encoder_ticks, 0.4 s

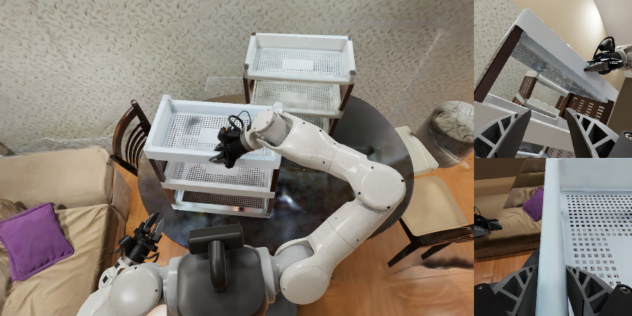R joints -125 43 141 -107 99 30 37, 396 -2 473, 15 73 -67, 98 -20 0, 22. L joints 161 -41 -112 -123 -81 -32 -50, 264 215 320, 74 -59 32, -67 -60 43, 37. Camera -152 -41 1256, 56 -4 -82, -10 -99 -2
623,2533,3657,829,3176,2392,2464,22,3878,1578,771,646,1128,1688,1483,37

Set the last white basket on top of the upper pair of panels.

615,2529,3651,818,3171,2382,2452,0,3878,1578,771,646,1128,1688,1483,38
